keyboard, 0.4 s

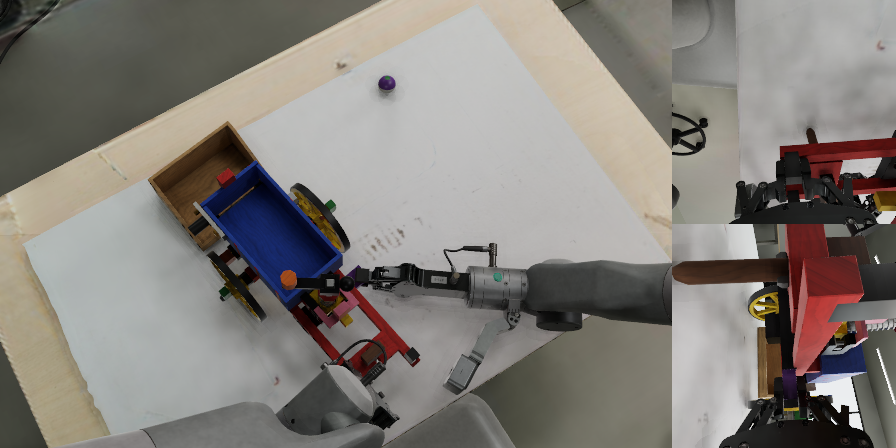R 39 981 246, -100 0 9, 0 -100 1, 12. L 42 946 92, 21 96 17, -65 1 76, 14. Camera 1038, 0 95 31, 100 0 0

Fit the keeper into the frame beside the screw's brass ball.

R> z13 L> z12
